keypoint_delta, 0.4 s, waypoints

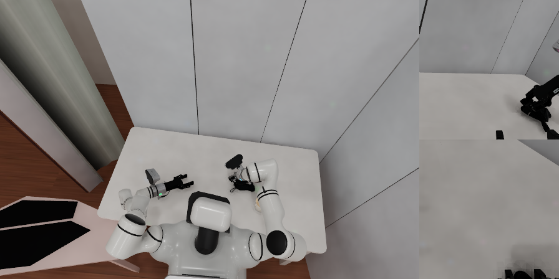R 136 1293 600, -22 90 39, 80 -7 60, 34. L -112 1232 549, 84 30 45, 54 -39 -75, 64. Camera 1326, 0 84 55, 100 0 0

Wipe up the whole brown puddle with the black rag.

R504500502504500503497501498
